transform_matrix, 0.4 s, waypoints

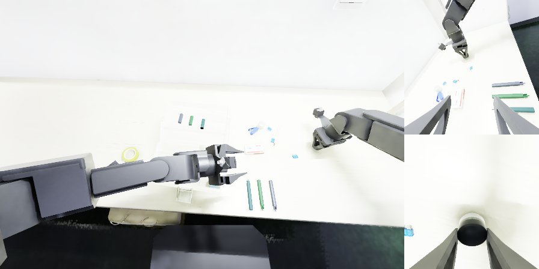R 540 -416 29, 1 0 -100, 26 -97 1, 35. L 410 -77 173, 20 -93 -31, -94 -9 -34, 55. Base. Camera 219 25 645, 52 1 -86, 0 -100 -1
right matrix: 0.966 0.260 0.014 0.540 0.260 -0.966 -0.002 -0.416 0.013 0.006 -1.000 0.029; gripper: 0.035
left matrix: -0.288 -0.936 0.200 0.410 -0.356 -0.089 -0.930 -0.077 0.889 -0.340 -0.308 0.173; gripper: 0.055
base: 0.000 0.000 0.000

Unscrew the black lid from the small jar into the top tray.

right matrix: 0.963 0.268 -0.003 0.538 0.268 -0.963 -0.003 -0.410 -0.004 0.003 -1.000 0.036; gripper: 0.024
left matrix: -0.290 -0.936 0.199 0.410 -0.356 -0.088 -0.930 -0.077 0.888 -0.341 -0.308 0.173; gripper: 0.056
